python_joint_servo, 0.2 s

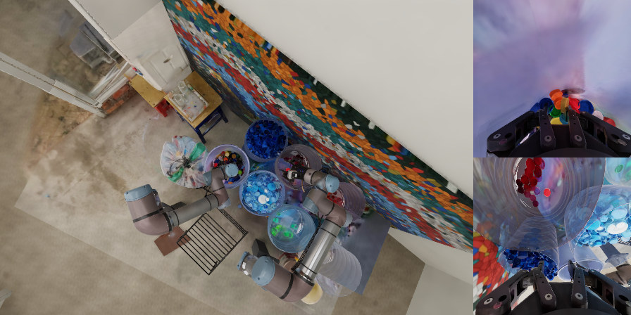R joints 83 -72 76 -92 -50 -94, 648 -158 343, 5 65 -76, -100 6 -1, 56. L joints 47 -72 106 -105 -82 23, 452 194 82, -15 31 -94, 92 40 -1, 35. Camera 476 56 1569, 8 4 -100, 43 -90 0
right.servo_j([1.450, -1.253, 1.333, -1.612, -0.878, -1.634])
right.gripper.move(0.056)
left.servo_j([0.819, -1.258, 1.858, -1.833, -1.435, 0.396])
left.gripper.move(0.035)

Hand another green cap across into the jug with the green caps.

right.servo_j([1.473, -1.254, 1.341, -1.596, -0.847, -1.674])
right.gripper.move(0.055)
left.servo_j([0.819, -1.245, 1.853, -1.839, -1.436, 0.395])
